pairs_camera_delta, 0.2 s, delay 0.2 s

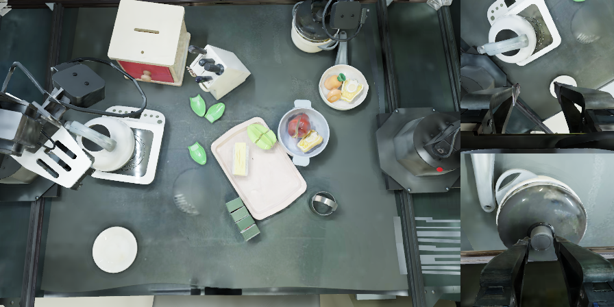R 214 -335 695, -2 17 98, -100 3 -2, 25. L -252 11 471, -2 21 98, 79 60 -11, 43. Camera 708, 1 -20 -98

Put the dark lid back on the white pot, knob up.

R: position x=+2 y=+5 z=+17 rotation rx=-0.6 ry=+0.3 rz=+0.1 grip=-13 | L: grip=-1
